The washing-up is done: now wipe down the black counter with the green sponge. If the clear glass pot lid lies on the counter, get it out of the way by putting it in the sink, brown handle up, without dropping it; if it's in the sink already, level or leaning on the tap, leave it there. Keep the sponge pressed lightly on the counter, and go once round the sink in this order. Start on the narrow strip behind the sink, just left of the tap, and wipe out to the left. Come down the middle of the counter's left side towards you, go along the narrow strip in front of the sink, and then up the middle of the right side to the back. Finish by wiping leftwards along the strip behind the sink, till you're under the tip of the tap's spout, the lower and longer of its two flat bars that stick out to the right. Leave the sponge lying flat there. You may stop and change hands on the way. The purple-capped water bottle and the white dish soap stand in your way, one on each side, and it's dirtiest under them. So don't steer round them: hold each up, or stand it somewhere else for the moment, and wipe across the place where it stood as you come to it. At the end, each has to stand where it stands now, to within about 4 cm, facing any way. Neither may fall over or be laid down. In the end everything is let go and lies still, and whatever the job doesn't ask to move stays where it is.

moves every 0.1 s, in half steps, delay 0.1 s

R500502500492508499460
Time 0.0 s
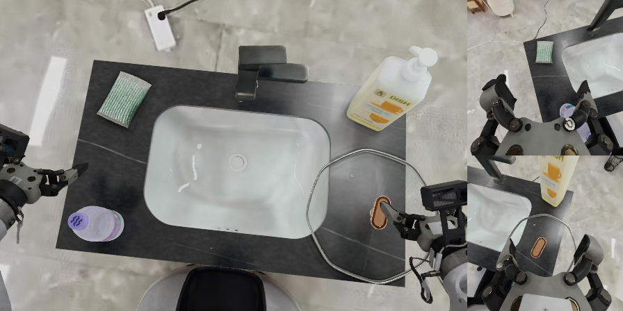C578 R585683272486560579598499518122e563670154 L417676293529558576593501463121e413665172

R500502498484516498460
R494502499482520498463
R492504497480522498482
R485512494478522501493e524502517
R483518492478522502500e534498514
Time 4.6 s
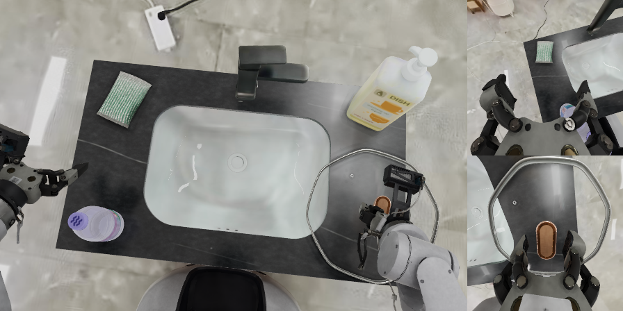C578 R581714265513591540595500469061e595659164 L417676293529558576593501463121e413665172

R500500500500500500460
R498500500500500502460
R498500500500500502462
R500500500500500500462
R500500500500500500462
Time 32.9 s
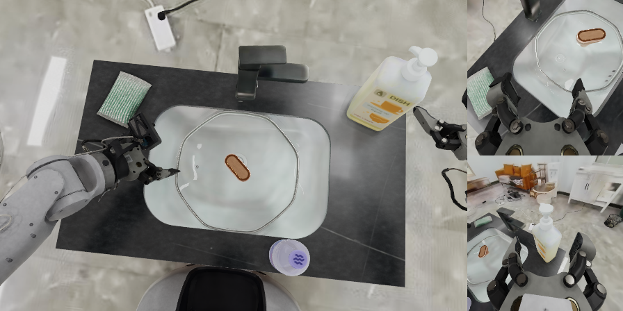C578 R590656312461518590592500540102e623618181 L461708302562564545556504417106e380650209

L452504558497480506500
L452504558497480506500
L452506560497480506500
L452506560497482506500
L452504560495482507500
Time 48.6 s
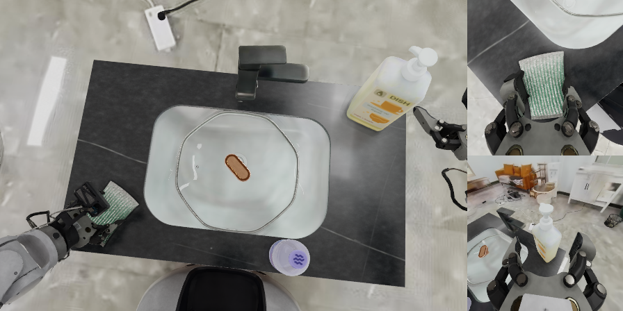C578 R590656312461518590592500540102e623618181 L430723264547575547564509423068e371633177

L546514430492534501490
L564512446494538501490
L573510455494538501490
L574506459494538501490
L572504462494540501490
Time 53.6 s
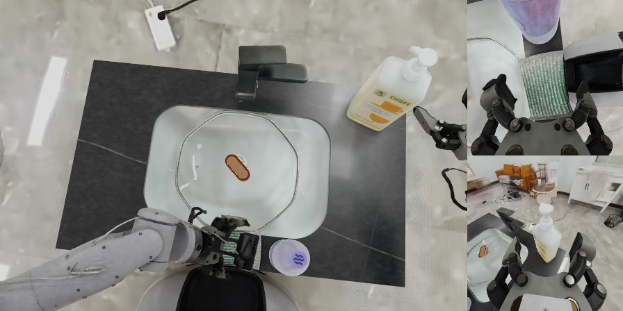C578 R590656312461518590592500540102e623618181 L503723242563577491478507403120e393660214

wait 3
L496480502
L490462501
L494444503497500492500
L498438502494498487500
L508442501491496477500
L518446498490494469500
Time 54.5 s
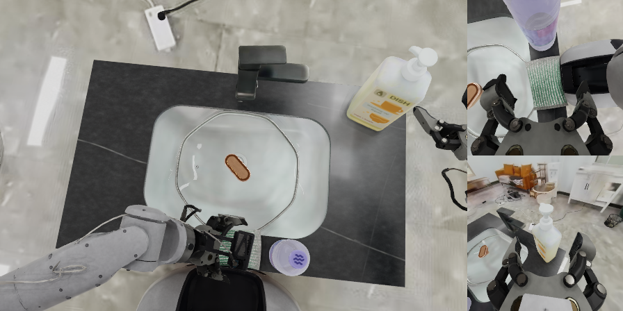C578 R590656312461518590592500540102e623618181 L504710242571570489480506402120e389658214

L522458498488494469500
L524466497488494469500e489492495
L524470497490494469500e493496495
L522474496490494469500
L520478498491494473500
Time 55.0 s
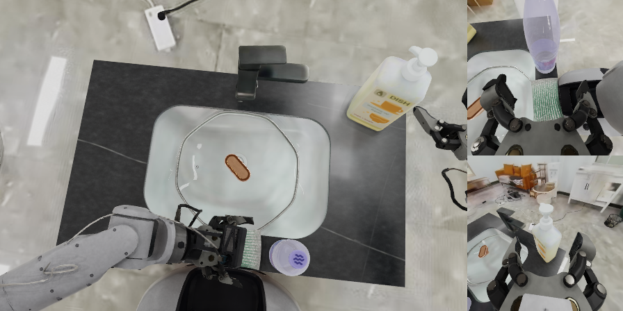C578 R590656312461518590592500540102e623618181 L510699241589544488486502401120e387656211

L516482500494494479500
L510490501497496488500
hold
L500502504
hold
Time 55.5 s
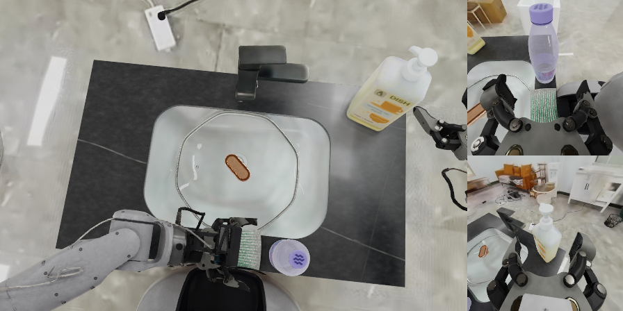C578 R590656312461518590592500540102e623619181 L512697241593535489488500401120e388658209

hold
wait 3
R492504517 L520504498
R484506534 L540508497
R479500547 L555508492
R479498547 L553508492
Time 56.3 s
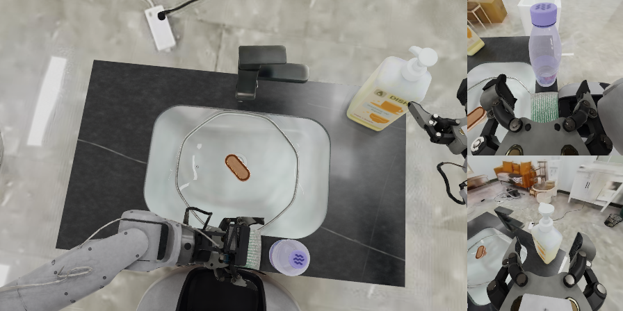C578 R587658318461520590592500540102e621627183 L519698241593535490489500401120e392660209

R486496532 L536506494
R487498526 L528506495
R489502525 L528508497
R487504524 L530504495
R492500517 L520504496
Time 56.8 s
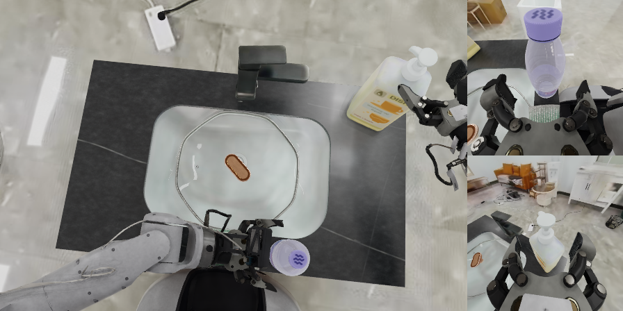C578 R584658325461518590592500540102e617637188 L527700240593535489489500401120e399664210

R494500515 L516504496
R493502513 L514504496
R493502511 L514502496
R495502511 L512502497
R495502511 L512504497
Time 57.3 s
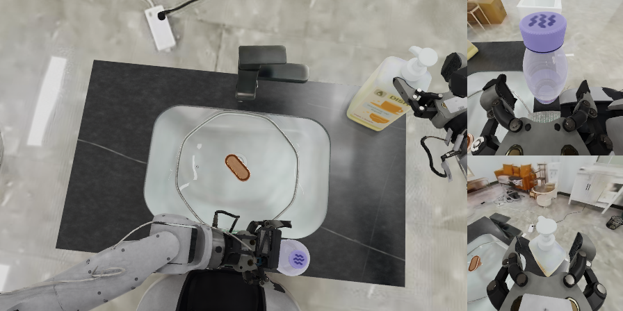C578 R583658328461518590592500540102e615640191 L530700239593535489489500401120e402666211

R495504509 L512504497
R495502509 L510504497
R496502504 L506502499
hold
hold
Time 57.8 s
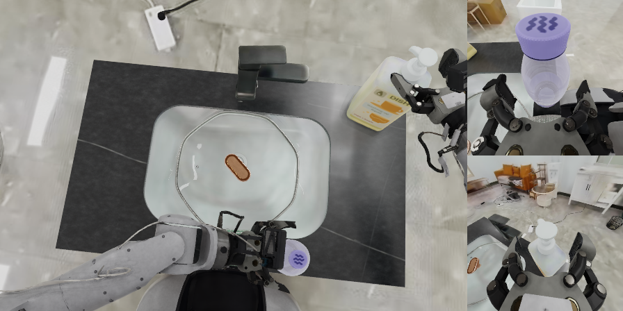C578 R582658329461518590592500540102e614641193 L532701239593535489489500401120e404667211

hold
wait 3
R500500500502500500460 L500500498500500500460
R500500500502500500460 L500500498500500500460
R500502500500500502460 L500500498500500500460
R500500500500500500460 L500500500500500500460
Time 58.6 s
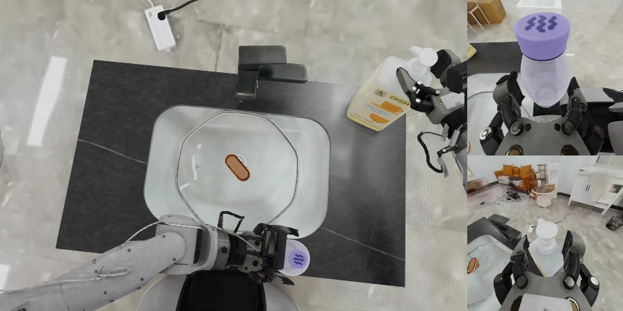C578 R582659329461518590592500540060e614641193 L532701239593535489489500401077e404667211

R500500500500500500460 L500500500500500500460
R500500500500500500460 L500500500500500500460
R500500500500500500461 L500500500500500500460
R500500500500500500461 L500500500500500500460
R500500500500500500461
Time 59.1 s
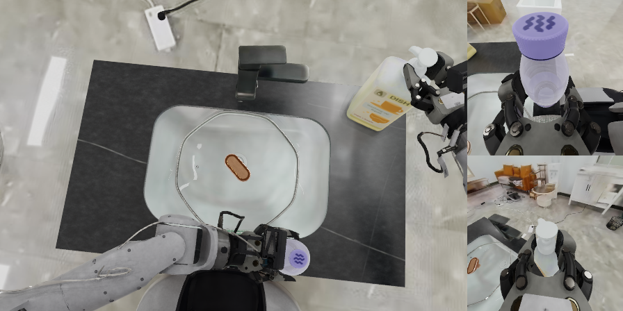C578 R582659329461518590592500540040e615641193 L532701239593535489489500401075e403666211

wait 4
R500478500 L498476500
R498454498 L496454500
R481436488502494500490 L477442507
R466418482508490501490 L457448509500498498490
R451420475510488503490 L439468513500496500490
R444440468508486501490 L431482512
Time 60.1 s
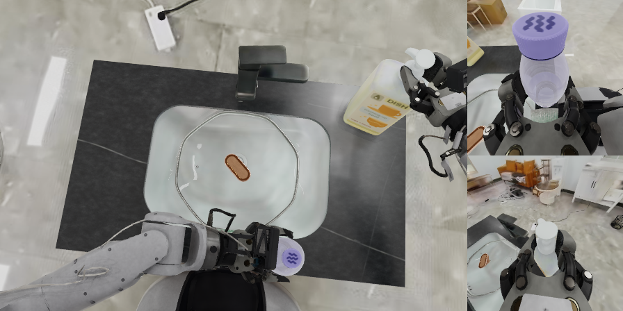C578 R576652325456521587589502545039e617637191 L525690240593535490490500401075e396663210

R439456463506486501490 L427490514500496500490
R439458463508486501490 L427492514e445464478
R440456465508484501490e502496486 L427492512500496500490
R440456465508484503490e501500488 L427492514
R440458465508486503490 L427492514500496500490
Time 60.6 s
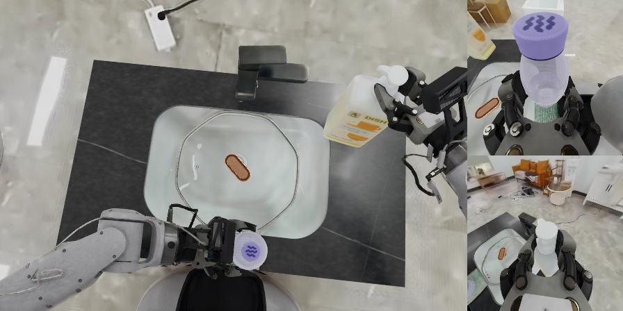C578 R561649314445521581583501556039e618634187 L507688243594535493493500400075e383653206

R437462463508486503490 L427492514
R438462465508486503490 L427494512500496500490
R438464465508484503490 L427496512
R437468463506484503490 L427498512500496500490
R435472461506484503490 L427498514
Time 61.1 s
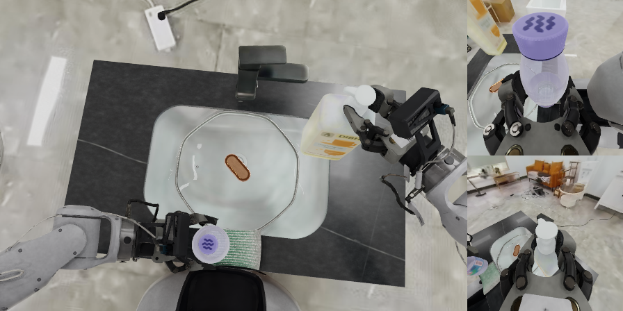C578 R545647304435521573575501566039e619634185 L489686247594533496496500400075e371639204

R433474461506484503490 L425504515500496502490
R435476461506484503490 L425504515500496502490
R433476459504484504490 L425506515500496504490
R433476459504484504490e488526501 L425506515500496504490
R433474459506484503490e486530504 L425508515500496502490
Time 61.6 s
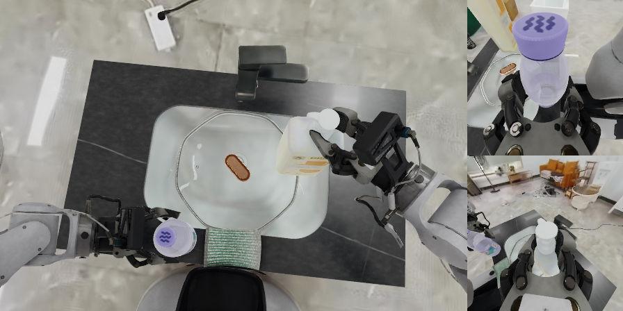C578 R530648294426522564565502576039e618636185 L471686250594534499499500400075e364624204

R433470461507486505490 L423510515500496502490
R433472461507484505490 L423510515500496502490
R431474460507484505490 L425510515500496502490
R433472461507484505490 L425510515500496502490
R433472459505484506490 L425510515500496502490
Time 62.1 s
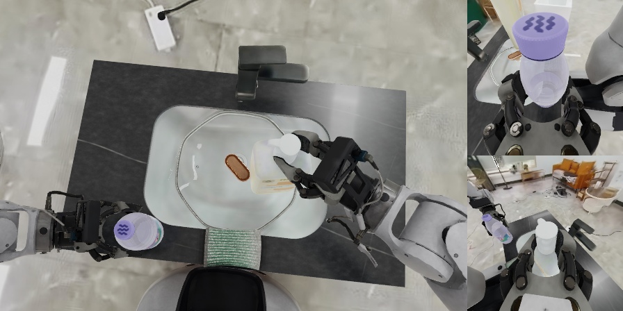C578 R514647284418521554556501583039e614642187 L453688253594534502502500400075e361612206

R433474459504484504490 L425510517500496502490
R431472460507484505490 L425510515498496502490
R431472460507484505490 L425512513498496502490
R431472458505484506490 L427514512498496502490
R433474457505484506490e466542520 L449536508
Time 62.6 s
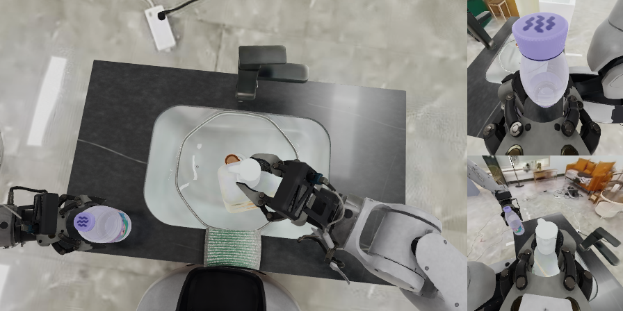C578 R499648274412522543544502590039e609649191 L435690257594534505505500400075e361609207

R433472457507484507490e462542518 L470556505
R433474457505484507490 L493548507
R431476456503482508490 L499534508
R432478455505482506490 L501516506
R433480457505484506490 L500504504
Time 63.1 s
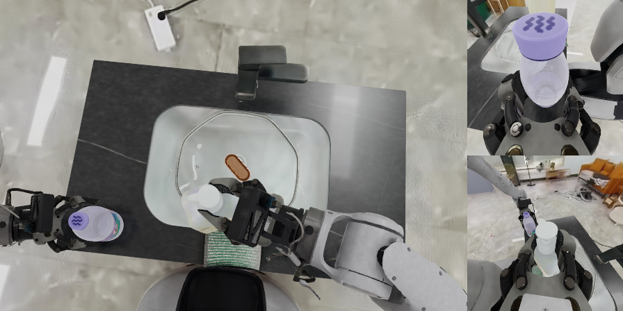C578 R483648263407521531532501595039e601657196 L431701257593535505505499400075e362618204

R433482457505484506490
R433482457503484508490
R435486457503484508490
R435488457503484508490e449532516
R437488457503484506490e447532514
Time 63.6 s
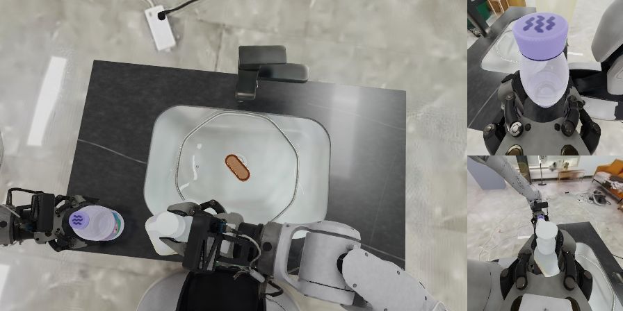C578 R468650253404521519519501598039e592663201 L431701257594535505506500400075e362619204

R441488462503486506490
R459484473503490508490
R476496487503494508490
R487506495503498506490
R491510495501498506490
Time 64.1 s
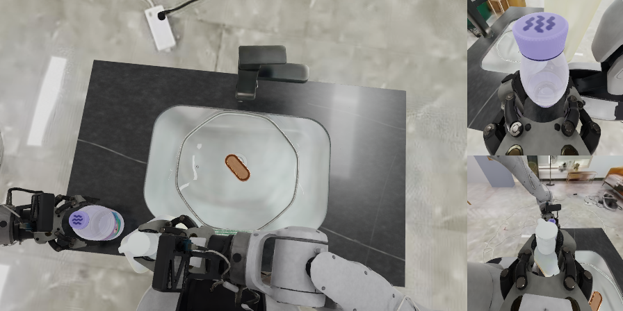C578 R460655248403521512513500599039e586667202 L431701257594535505506500400075e362619204

R491500493501498508490
R493496495501498508490
R496494498503498506490
R496492498
R498490500503500506490
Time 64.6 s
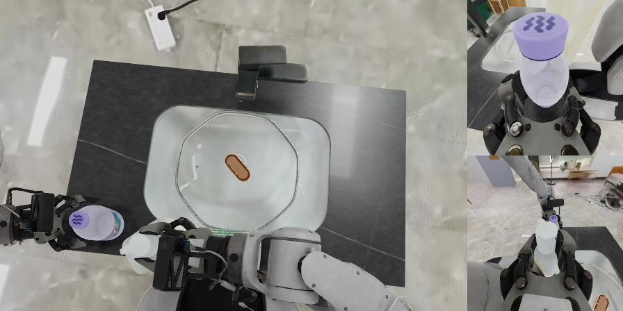C578 R459659247403520511511500599039e586668200 L431701257594535505506499400075e362619204

R498494498
R498498498
R498502500
hold
Le499492506
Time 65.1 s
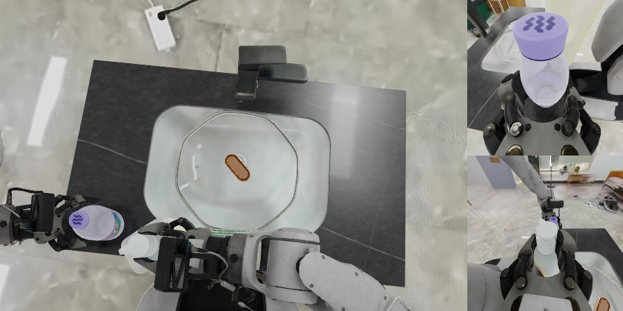C578 R459658247402518511511500599039e586668199 L431701257594535505506499400075e362619204

Le499492506
hold
hold
hold
hold
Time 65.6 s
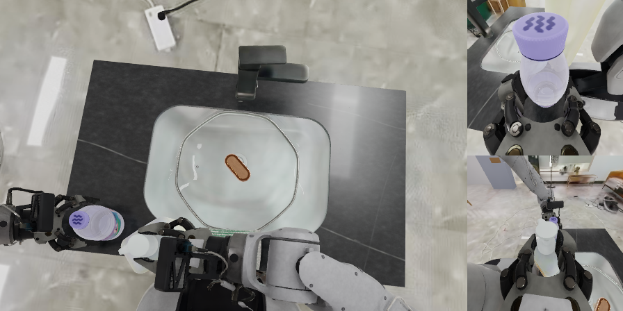C578 R459658247402517511511500599039e586668199 L431701257594535505506499400075e362619205

R500500500500500500540 L500500500502498500532
R500500500500500500540 L500500500502500500532
R500500500498500500540 L502500496498500500528
R500498498500500500540 L502500498500500500509
R500498500500500500529
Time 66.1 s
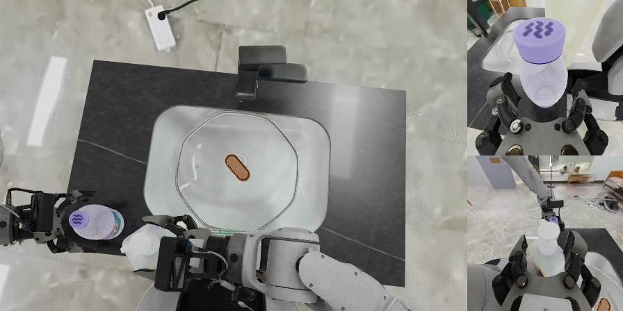C578 R459659247402518511511500599089e586668199 L431700258594535506506500400106e362618205

R500498500500500500516
hold
hold
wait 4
R522498498 L476498499
R546496495 L453496497
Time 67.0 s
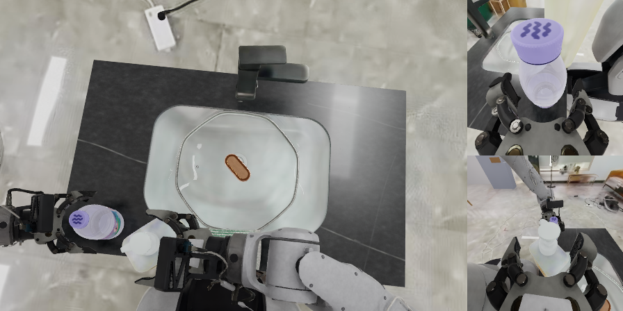C578 R460658247402517511511500599105e588666198 L430700257594534505506500400106e362617205

R564496495 L431500498
R572498494 L425498496
R574506494500500496500 L423494499
R574516494499500494500 L425490498
R562538495501498488500 L427482498
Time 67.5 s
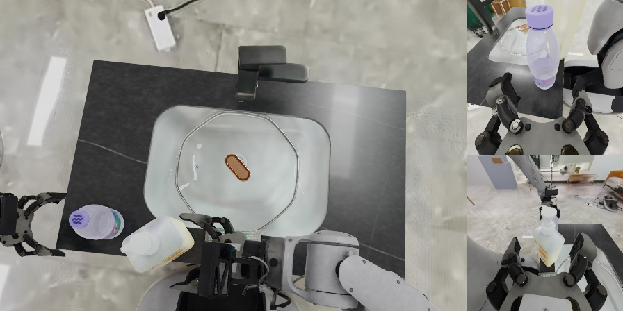C578 R476657245402518510511500599105e600659192 L413698256594534505506500400106e361614206

R550558496502496480500e528476477 L429474498
R536570500501496478500e511490487 L439470499
R528572501499496478500 L449472498
R524574499499496478500 L471484497
R522574499501496478500 L488498499
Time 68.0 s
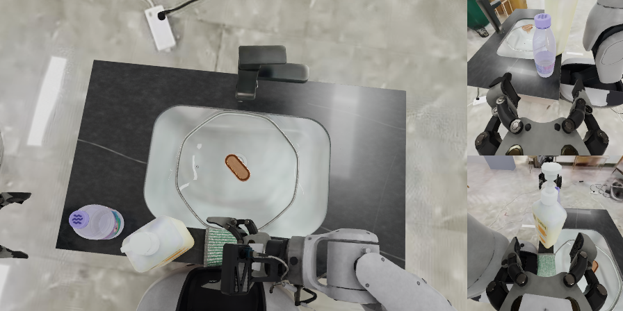C578 R485673244407535507506497600105e605655189 L400691255594535506506500400106e361609208

R524574497501496478500
R524574497501494478500
R524574497501494478500
R522572499503496477500
R522570498503496477500
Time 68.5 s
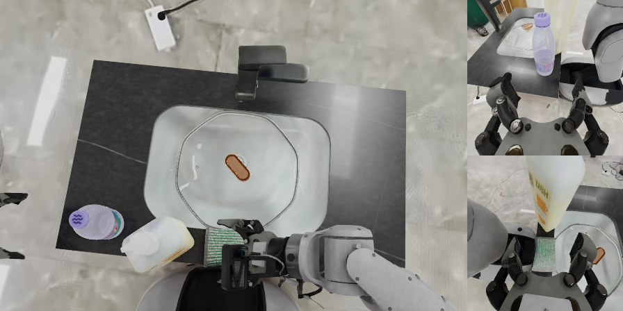C578 R491692244415553505502494600105e605655190 L400691255594535506506500400106e361608208

R520568496502496480500
R512542497501498488500
R510536497501498490500
R512538499501496488500
R514540498501496488500
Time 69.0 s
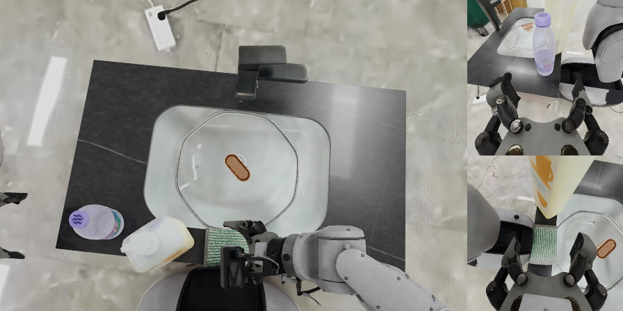C578 R494704243423564503498493600105e604656190 L400691255594535506506500400106e361608208

R510530499501498492500
R508526497501498492500
R506522497501498494500
R504518498500500496500
R504516498500500496500
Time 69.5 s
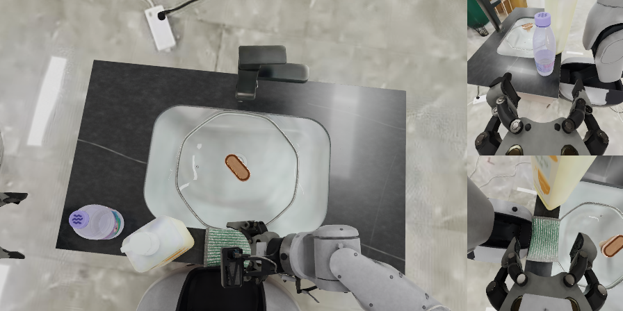C578 R496709244427568503497491600105e603656191 L400691255594535506506500400106e361608208

R504514498e505494511
R504514498500498496500e506492513
R508514499
R506514499500500496500
R504510498
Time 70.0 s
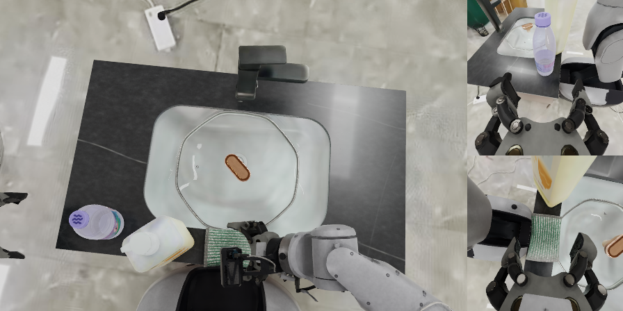C578 R497712244429570503496491600105e603656193 L400691255594535506506500400106e361608208

R502504498
hold
hold
R496516500500496500500
R492530501500492500500
R494522501
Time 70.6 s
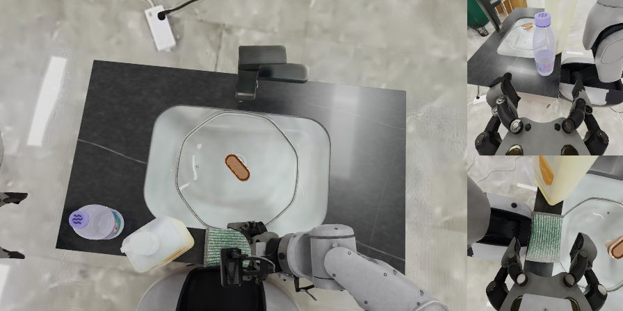C578 R496715243429570501493491599105e602657193 L400691255594535506506500400106e361608208

R494516501
R492518501
R492522501500498500500
R492516499e498498516
R494512499e502496518
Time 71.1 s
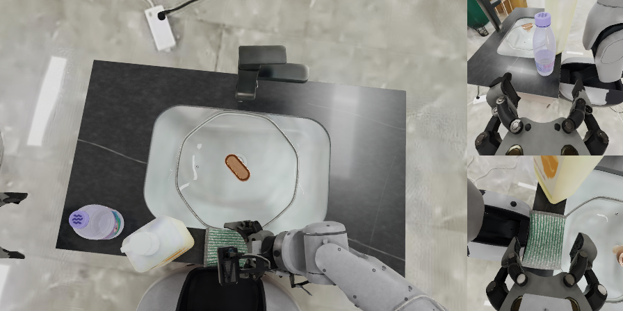C578 R495720244429570500492491599105e600658194 L400691255594535506506500400106e361608208

R498512500
R500512502
R496510500
R494510501
R496508500
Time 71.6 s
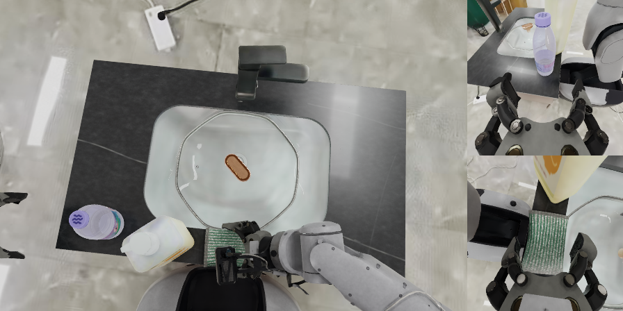C578 R494722244429571500492491599105e600658196 L400691255594535506506500400106e361608208

R498504500
hold
hold
hold
R500500498500500500460
R500500498500500500460
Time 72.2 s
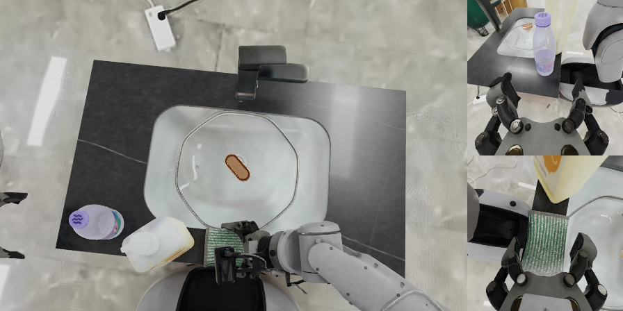C578 R494723244429570500492491599094e600659196 L400691255594535506506500400106e361608208

R500500500500500500466
R500500500500500500485
R500500500500500500489
R500500500500500500489
R500500500500500500489
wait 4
R500504500
R498512500
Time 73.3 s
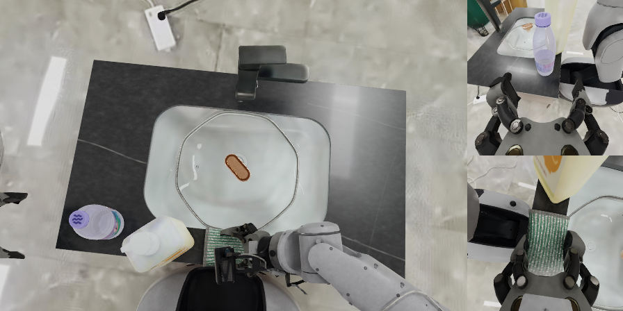C578 R494723244429570500492491599071e600658196 L400691255594535506506500400106e361608208

R514516498500504500490
R534512496500510498490
R561512491500514496490
R575514489498516496490
R581518489498518496490
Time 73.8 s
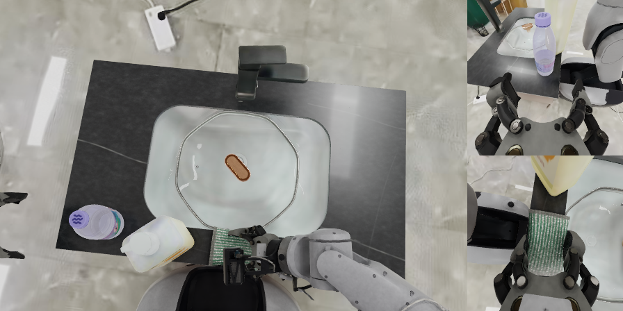C578 R501723243428569507500491600071e605654191 L400691255594535506506500400106e361608208

R583518490499518494490
R589518488499518492490
R591518488497518492490
R591518486497520492490
R591518486497520492490
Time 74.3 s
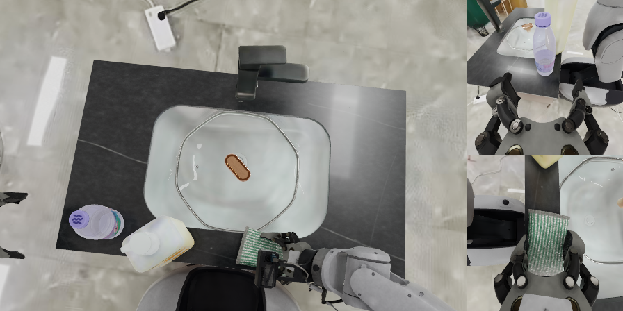C578 R518723242429568519517490598071e614642184 L400691255594535506506500400106e361608208

R593518483495522493490
R593518485495524493490
R593518485497526492490
R593518485497528492490
R593518483495530493490
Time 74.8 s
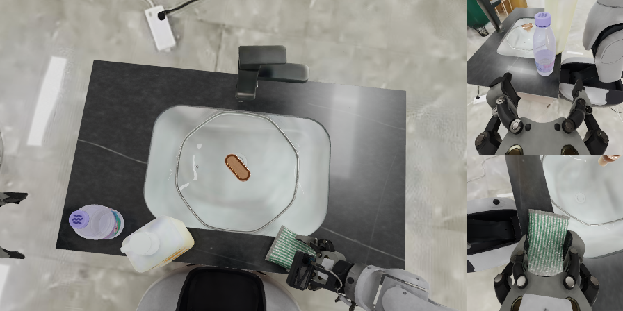C578 R536723241435568535539490592071e620628179 L400691255594535506506500400106e361608208

R593518483495530493490
R592518481493532495490
R592518481493532495490
R593518483495532493490
R593518485493532493490
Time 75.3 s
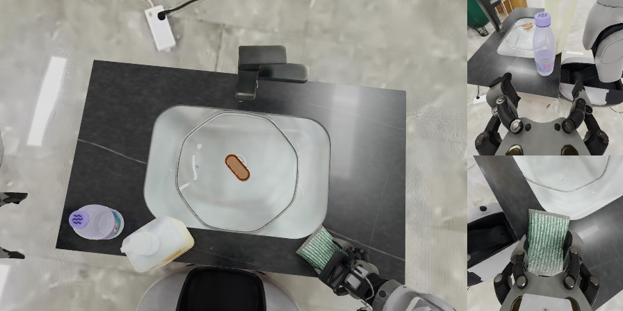C578 R554723241447567551563491577070e623617178 L400691255594535506506500400106e361608208

R588518498493530493490
R586516512495528493490
R572514534495522494490
R562514549495516493490
R556510568497510490490
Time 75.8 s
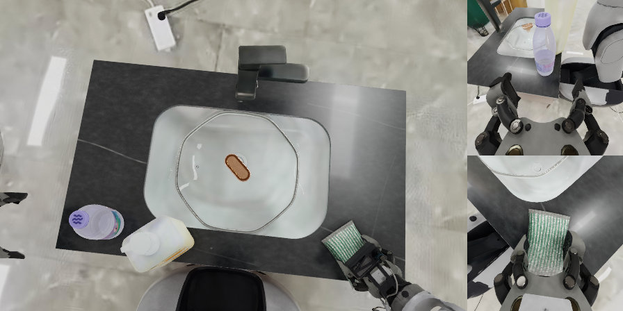C578 R566723247456568558577494564070e623613179 L400691255594535506506500400106e361608208

R548508571499506492490
R542504572501506492490
R534502571499504494490
R526500571
R523498576
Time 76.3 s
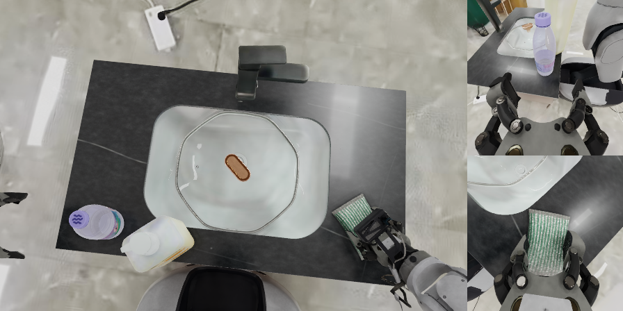C578 R573723263460571558577492563070e622620179 L400691255594535506506500400106e361608208

R519498576e488556497
R515498577e484562500
R512502573
R508502574
R513498579
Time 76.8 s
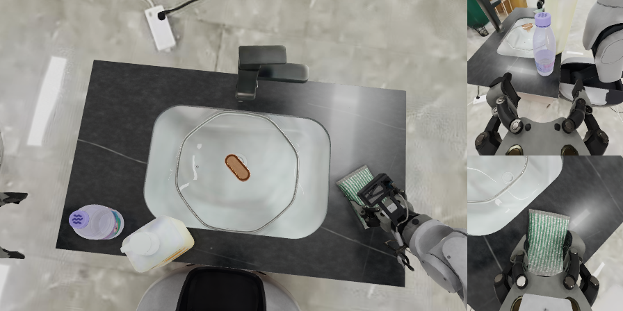C578 R576723281460571558577492563070e619632182 L400691255594535506506500400106e361608208

R513498577
R513498577
R511498577
R511498577
R509500576
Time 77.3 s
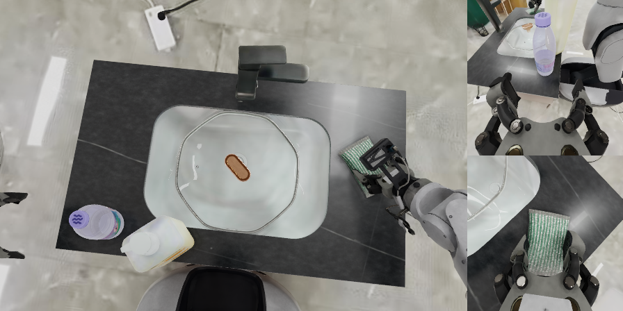C578 R578723299461571559578491562070e613643191 L400691255594535506506500400106e361608208

R507502576
R507500576
R507500576
R507500576e457528563
R506502574e455522566
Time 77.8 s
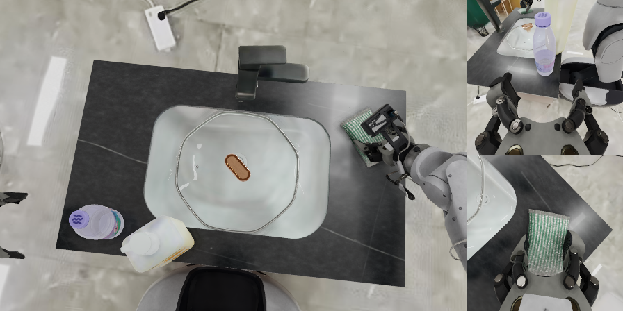C578 R580723317461571559577491563070e605650205 L400691255594535506506500400106e361608208

R506500574
R494500571500500500490
R480500569500496500490
R453502550500492500490
R435502532500490500490
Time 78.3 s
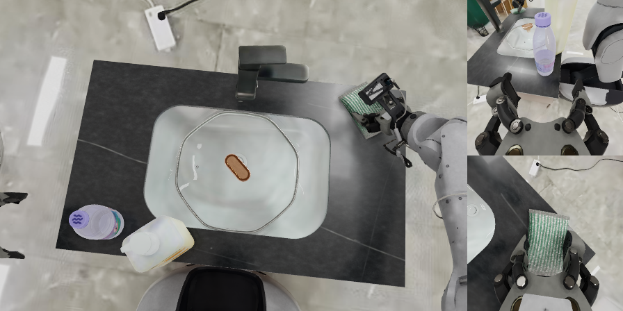C578 R578723333460570558576490564070e595651221 L400691255594535506506500400106e361608208

R423502517498488500490
R423504509498486500490
R422504507498486500490
R422504505498486500490
R422504505498486500490
